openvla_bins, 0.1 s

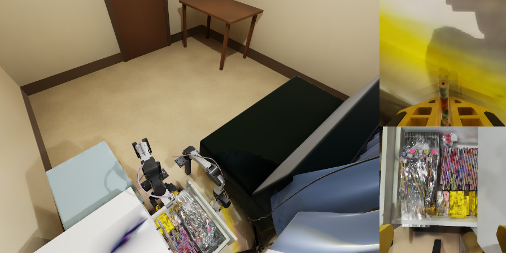R -124 408 967, 31 84 45, -77 50 -40, 94. L 303 669 1540, 39 60 70, -68 -33 66, 6. Camera 1636, 0 -63 -78

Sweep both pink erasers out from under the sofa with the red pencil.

128 128 128 128 128 128 255 129 127 130 128 128 128 0
